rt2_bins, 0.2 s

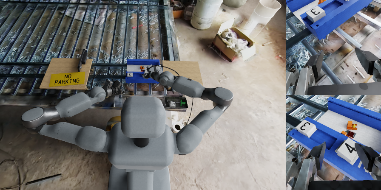R 622 -23 191, 63 42 -65, 55 -83 0, 58. L 492 145 156, 59 -44 -67, -60 -80 -1, 60. Camera -197 8 1206, 51 -1 -86, 2 -100 3

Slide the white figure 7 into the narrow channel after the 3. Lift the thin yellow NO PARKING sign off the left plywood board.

0 128 119 129 128 126 111 106 132 149 131 127 128 140 90
